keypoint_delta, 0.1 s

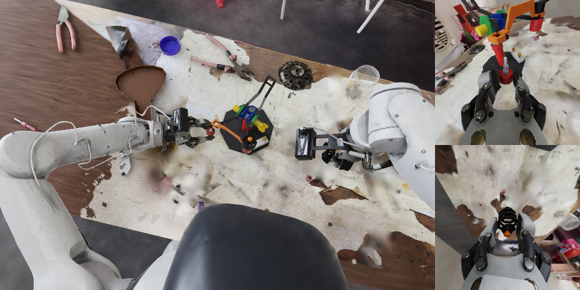R 293 644 192, -2 100 4, 14 -3 99, 40. L -21 784 312, 99 10 9, 7 17 -98, 27. Camera 868, 0 95 32, 100 0 0

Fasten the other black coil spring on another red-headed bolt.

R500500500506499539494502460 L508506491499484542500496488
